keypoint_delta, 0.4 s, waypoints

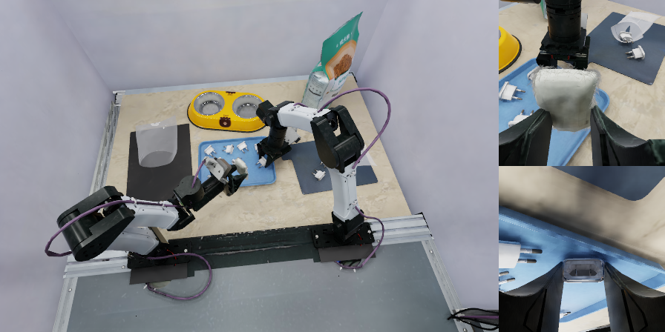R 46 870 511, -8 100 -6, 59 0 -81, 39. L -43 748 400, 74 2 68, 68 0 -74, 34. Camera 889, -2 87 49, 100 2 0

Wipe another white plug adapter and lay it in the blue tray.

R500500500491501511510499485 L500500500477500525523500475
